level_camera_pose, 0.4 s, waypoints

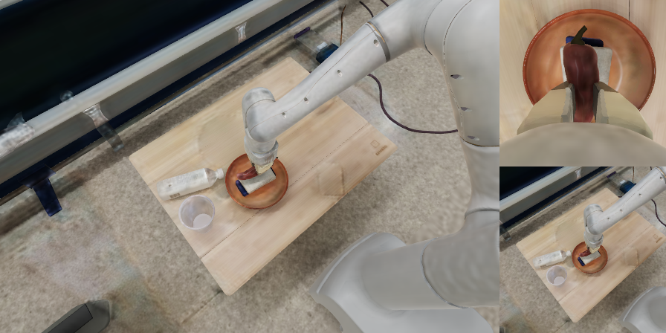R 29 800 402, 0 100 0, 54 1 -84, 28. Camera 900, 0 89 45, 100 0 0
R507700350500600500554501416028

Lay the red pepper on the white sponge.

R506704349499600500554501416000
